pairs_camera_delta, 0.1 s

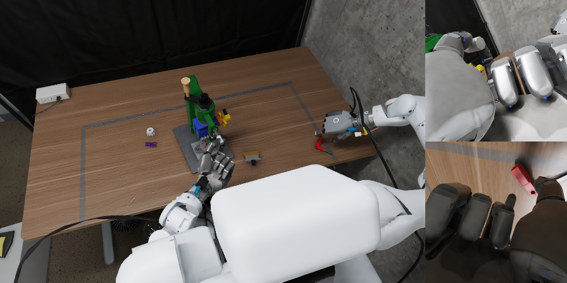R 477 -17 1118, 15 28 95, 87 42 -26, 33, tips -64 -141 233, -60 -184 234, -30 -144 134, -9 -147 131, 10 -154 122. L 25 -6 852, 35 -93 -13, 65 14 75, 10, tips -56 158 219, -57 180 223, -30 153 127, -9 155 124, 10 161 115. Camera 993, 0 -54 -84

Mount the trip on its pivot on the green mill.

R: position x=+0 y=+0 z=+0 rotation rx=+0.0 ry=+0.0 rz=+0.1 grip=+2 thumb thumb_x=+0 thumb_y=+0 thumb_z=+0 index index_x=+0 index_y=+1 index_z=+0 | L: position x=+4 y=+4 z=-4 rotation rx=+0.0 ry=+0.2 rz=+0.1 grip=-10 thumb thumb_x=+0 thumb_y=+0 thumb_z=+0 index index_x=+0 index_y=+0 index_z=+0 ring ring_x=+0 ring_y=+0 ring_z=+0
